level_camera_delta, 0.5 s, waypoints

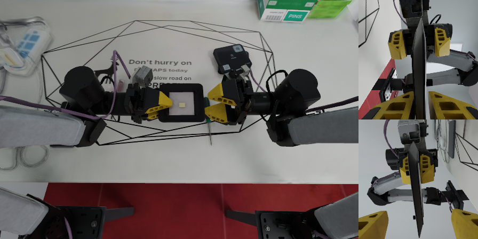R 76 396 221, -100 -1 -1, -1 100 -8, 61. L -30 392 216, 100 1 -3, 1 -100 2, 12. Camera 555, 0 91 41, 100 0 0

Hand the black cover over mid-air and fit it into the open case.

R470503501498502500489 L500500500500500500488
